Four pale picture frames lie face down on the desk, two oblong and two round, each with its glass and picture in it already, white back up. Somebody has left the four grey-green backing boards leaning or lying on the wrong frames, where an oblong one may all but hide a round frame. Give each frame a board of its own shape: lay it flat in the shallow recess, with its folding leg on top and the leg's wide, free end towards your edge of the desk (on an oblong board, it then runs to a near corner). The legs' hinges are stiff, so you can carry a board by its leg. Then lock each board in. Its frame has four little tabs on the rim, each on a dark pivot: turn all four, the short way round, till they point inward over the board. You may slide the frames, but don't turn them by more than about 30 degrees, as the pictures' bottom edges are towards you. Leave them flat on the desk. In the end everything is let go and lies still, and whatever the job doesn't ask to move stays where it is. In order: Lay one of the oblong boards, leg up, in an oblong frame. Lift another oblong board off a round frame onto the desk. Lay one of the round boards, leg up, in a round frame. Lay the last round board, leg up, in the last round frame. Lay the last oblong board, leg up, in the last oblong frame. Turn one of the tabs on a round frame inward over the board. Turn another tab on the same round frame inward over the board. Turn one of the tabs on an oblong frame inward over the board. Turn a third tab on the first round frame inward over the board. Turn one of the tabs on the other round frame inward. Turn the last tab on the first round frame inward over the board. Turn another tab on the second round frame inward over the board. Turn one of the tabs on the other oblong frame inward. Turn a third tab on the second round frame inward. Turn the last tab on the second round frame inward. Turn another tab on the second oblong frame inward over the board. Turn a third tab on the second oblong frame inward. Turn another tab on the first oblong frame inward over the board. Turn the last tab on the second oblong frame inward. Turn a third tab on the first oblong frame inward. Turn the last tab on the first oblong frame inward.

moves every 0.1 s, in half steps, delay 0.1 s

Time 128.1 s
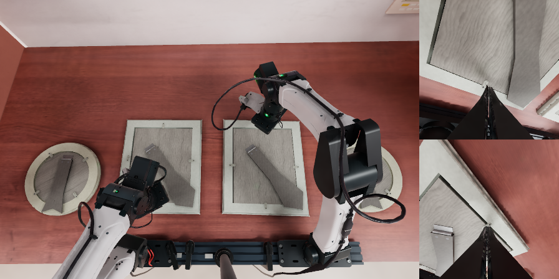C570 R543693335501600499565500576000 L457691276505599513588490547000

R495460515513498502500 L449478578504462500500
R493460516513498502500 L448482581505464501500
R493460516513498502500 L447482582505466501500
R495466515511500503500 L444484585505464501500
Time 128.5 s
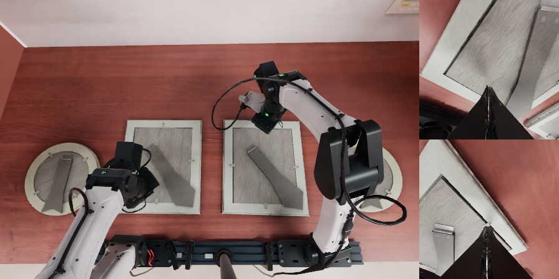C570 R542692336500600501565499576000 L449691284503599510576491564000

R497478511508500502500 L444486581505466501500
R500492504 L441486580504464502500
L442486578504464502500
L443486576505464501500
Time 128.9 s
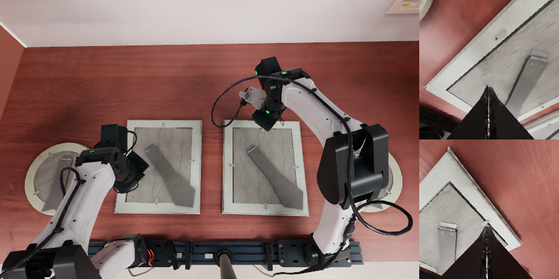C570 R542688337499600505565497576000 L442690295501600509565492576000

L456488559507472503500
L461490552505474504500
L463492546502476503500
L460492546502476503500
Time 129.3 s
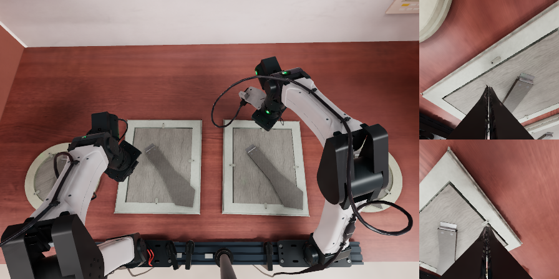C570 R542688337499600505565497576000 L437690302501600509555492583000

L463492539503478505500
L467492534503480505500
L469492530503482505500
L469492530502482503500
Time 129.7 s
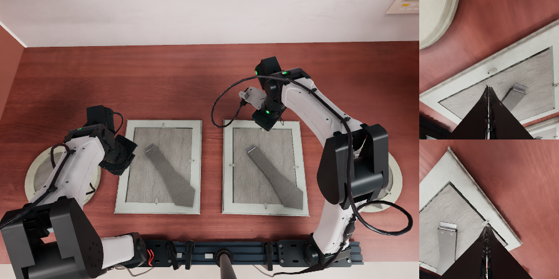C570 R542688337499600505565497576000 L434690306501600509549492587000

L472492527502484503500
L474498523500486504500
L478504518498488504500
L479504515498490504500
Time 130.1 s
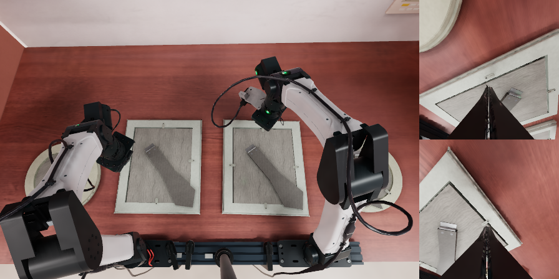C570 R542688337499600505565497576000 L432690308501600509545492589000

L479498515500490504500
L479494515501492506500
L479492515503492505500
L480492517503492505500
L482492516503492505500
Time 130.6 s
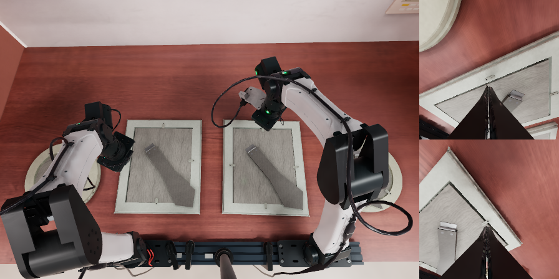C570 R542688337499600505565497576000 L432691308501600507544493589000

L486496511500494504500
L489498505500496504500
L491500501
L496500500
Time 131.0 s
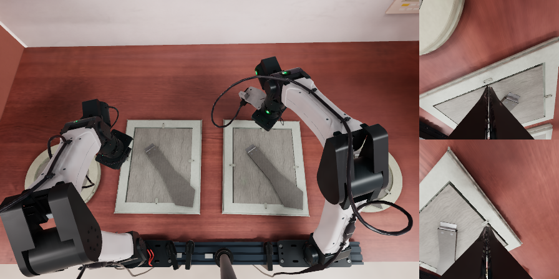C570 R542688337499600505565497576000 L431690310500600508542493590000

hold
hold
hold
hold
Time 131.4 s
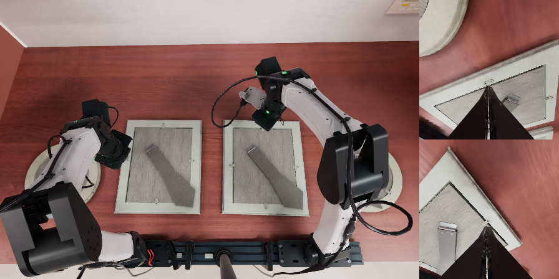C570 R542688337499600505565497576000 L430690310499600508542493591000

hold
R508486483498510501540 L503514498495500499500
R520468467499520503540 L506530494488502496500
R524450450503532505540 L505534492486500497500
R526436447506540506527 L505526492489500497500
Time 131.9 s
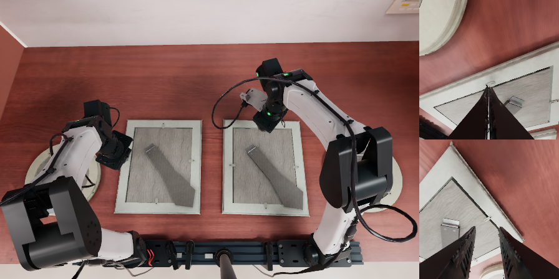C570 R543686334499600504567497574044 L430693309499600504541497591000

R525440449503540505518 L502516496495500499500
R524446448501542506505 L503518493492500498500
R524452443501544506500 L504526491489500497500
R522454444501544506500 L504530488488500496500
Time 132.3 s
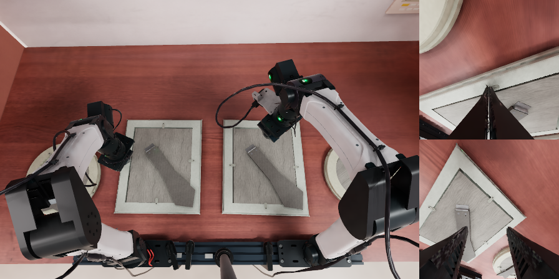C570 R547675325498600508579496562066 L430696308500600500541500591000

R523450446501544506500 L503530486489528497500
R525448445501546506500 L504530488491556496500
R524454448501544506500 L504530488491572496500
R524452448503544505500 L504530488492584495500
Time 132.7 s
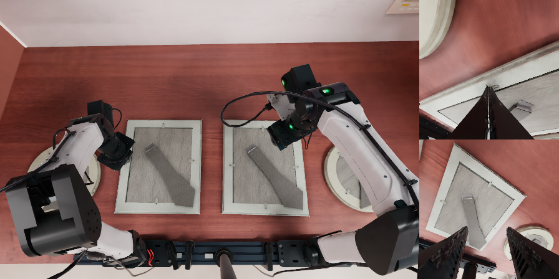C570 R551665316498599510589497546066 L430696308501600498552501585000

R525452445503544505500 L504530488492592495500
R524456448502542503500 L504530488492590495500
R525454449502544503500 L506530487492592495500
R526454447502546503500 L506530487492596495500
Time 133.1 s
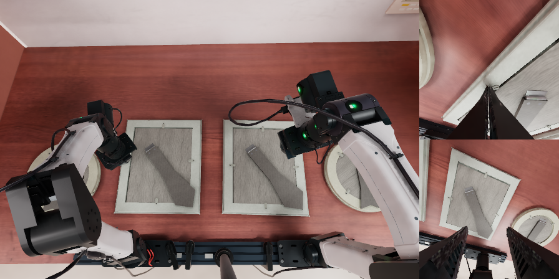C570 R554656306497599513596499529066 L430696308501600498581500558000

R526456454504544502500 L506530487492592495500
R524454459507542503500 L503530486492604495500
R524454462505540501500 L503530486492612495500
R518466480505530501500 L504530488493590497500
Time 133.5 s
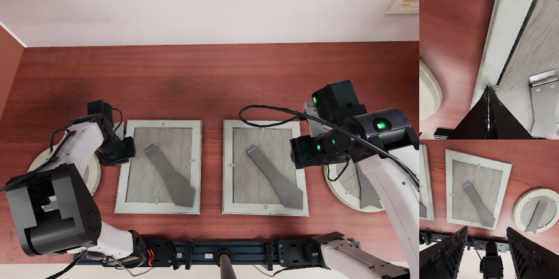C570 R558649296499599514599500511066 L430696307501600498599499517000

R509476499507522500500 L506530487492596495500
R505488509504514500500 L505530485492608495500
R503492510503510501500 L503514493499586498500
R503492510503508501500 L502500499504556502500
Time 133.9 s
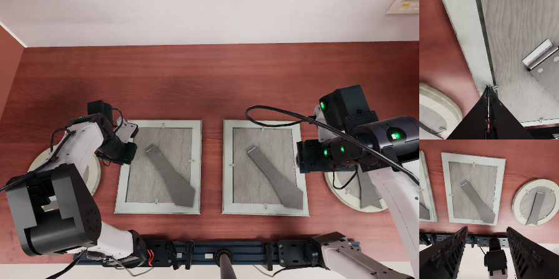C570 R560646293500599515600500502066 L430696307502600498596498471000

R502492508503506501500 L500490504508530502500
R502494508 L501490502508518502500
R501496506 L503482498508512502500
R502500503 L504478500510508501500
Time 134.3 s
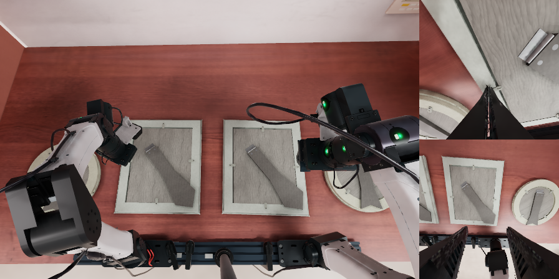C570 R560645294500599517600500500066 L429695308500600500590501457000

L504478500510506501500
L504480500509506499500
L505484497507506500500
L507484496504506500500
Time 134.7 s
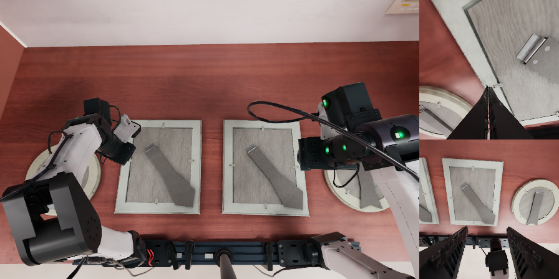C570 R560645294500599517600500499066 L429692310498600505590504456000

L507482496503504498500
L506482494
L505482497503504498500
L505482501506504499500
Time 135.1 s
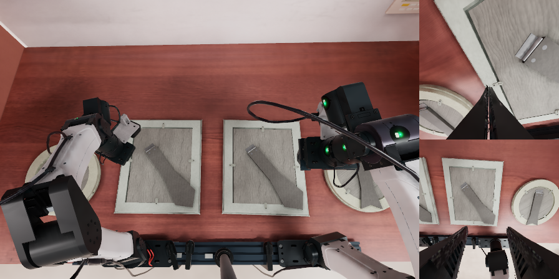C570 R560645294500599517600500499066 L429691309498600505590504456000

L507484503506504499500
L505486501504504500500
L507486500503504498500
L505488501503504498500
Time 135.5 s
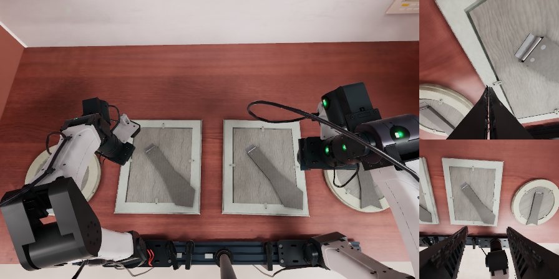C570 R560645294500599517600500499066 L429691309498600505590504456000

L504490502503504498500
L504494502
L505496501
L505498501
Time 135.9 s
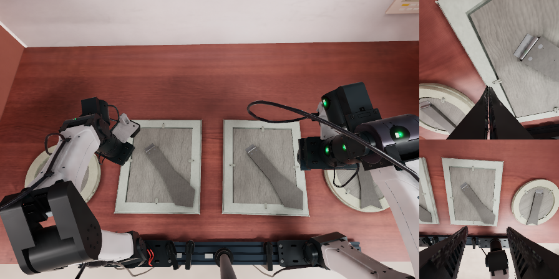C570 R560645294500599517600500499066 L429690309498600506589505454000

L504498502
hold
hold
hold
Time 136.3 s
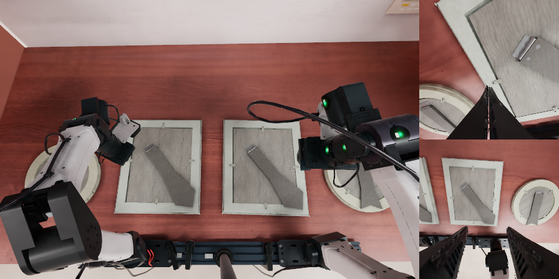C570 R560645294500599517600500499066 L429689309498600507589504454000

hold
hold
L492480484505492497540
L487460468510484494540
L477430444517472490540
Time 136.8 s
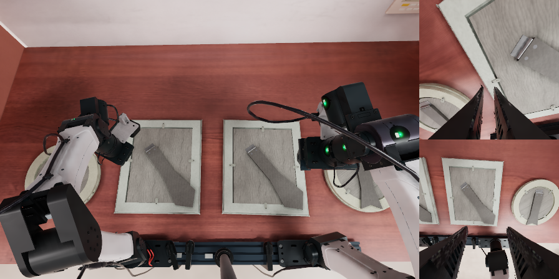C570 R560645294500599517600500499066 L429687309499600509589505455028

L474422422518464487527
L474422415518460484518
L475422420521460485505
L476424421523460484500
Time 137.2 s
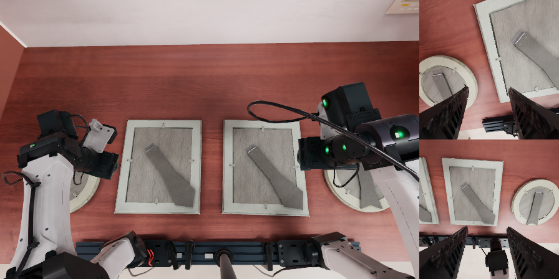C570 R560645294500599517600500499066 L423670297501598521596505473066

L476420426524462485500
L479426442524468490500
L481432460524476493500
L490464480515488493500
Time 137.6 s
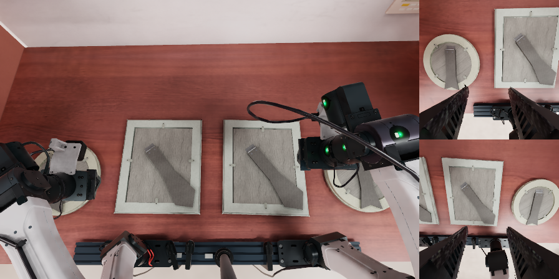C570 R560645294500599517600500499066 L419656283499594533600502498066

L496486498507498496500
L501502506
L500504504
L499504503
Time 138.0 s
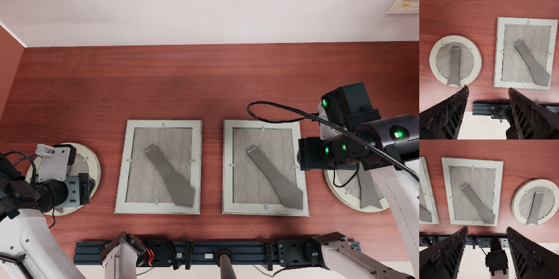C570 R560645294500599516600500499066 L418653282499593538600501501066

L499504503
L498504504
L498504501
hold
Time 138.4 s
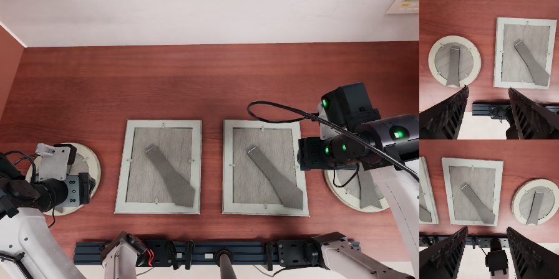C570 R560645294500599516600500499066 L418653282500593538600500501066

hold
hold
L524516497497500499460
L550530493495502499460
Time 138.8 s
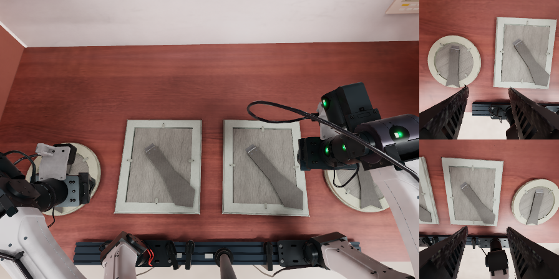C570 R560645294500599516600500499066 L418653282500593538600500500056

L571546485492500498460
L573554477489496497473
L569558475486492497487
L546546479487488498500
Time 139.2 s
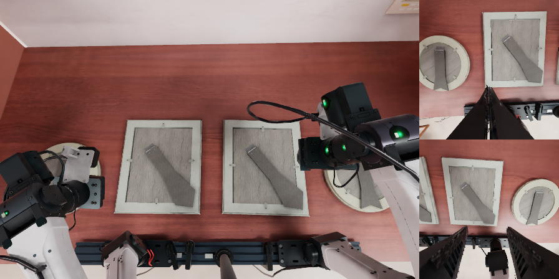C570 R560645294500599516600500499066 L430658281504593536600498493000

L544548480487486498500
L551552481488486500500
L563558476487488498500
L540546478488484500500
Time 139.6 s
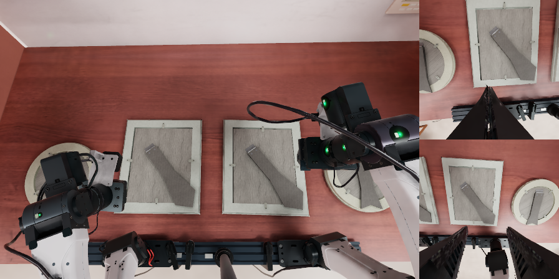C570 R560645294500599516600500499066 L441664279507594532599496490000

L537546480489480502500
L545550482489482502500
L556558477487484501500
L535548481489480505500
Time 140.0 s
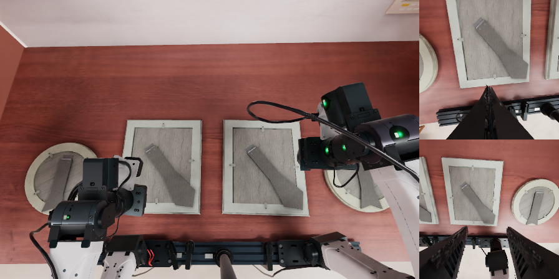C570 R560645294500599516600500499066 L452669277509595529599494488000

L535548484490478503500
L542552484491480505500
L553558479489482505500
L534550482490480506500
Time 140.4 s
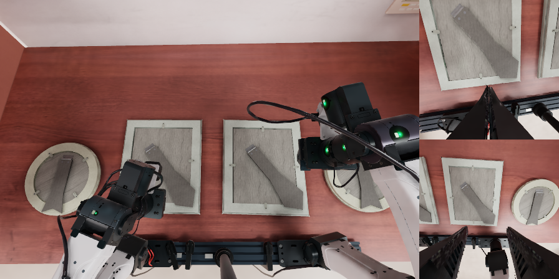C570 R560645294500599516600500499066 L463675274512596525599491487000

L531548486491478508500
L540552485492482507500
L548558483492486507500
L530548484492484507500
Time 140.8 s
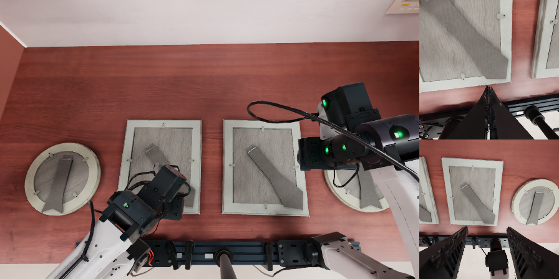C570 R560645294500599516600500499066 L473681272512597520599490489000

L521546485491486508500
L521542488490488506500
L518544484487492506500
L512536486487494506500
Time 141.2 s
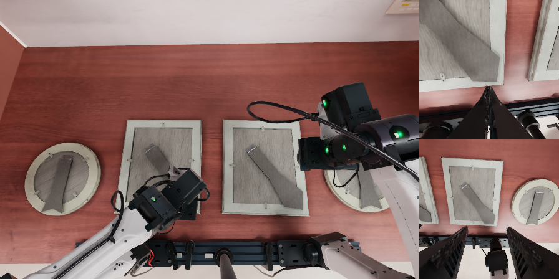C570 R560645294500599516600500499066 L480687271511598514599490492000

L500534484488496507500
L491532485487496510500
L487530487488496512500
L486528488490496511500
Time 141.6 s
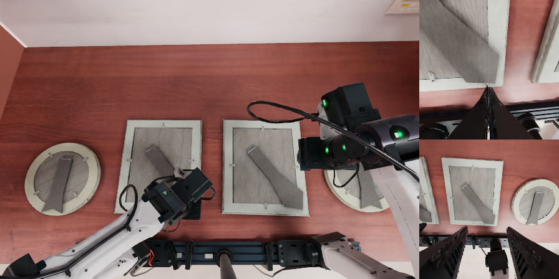C570 R560645294500599516600500499066 L481691269507599507600493494000

L487524489492496510500
L487522489492498510500
L485524490493498511500
L487520494496498509500
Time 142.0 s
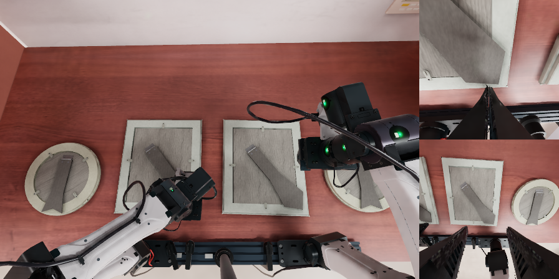C570 R560645294500599516600500499066 L480694268503600501600497494000

L488514496499496505500
L489510497
L489508497
L489508497
L489508497
L489508497
L489508497
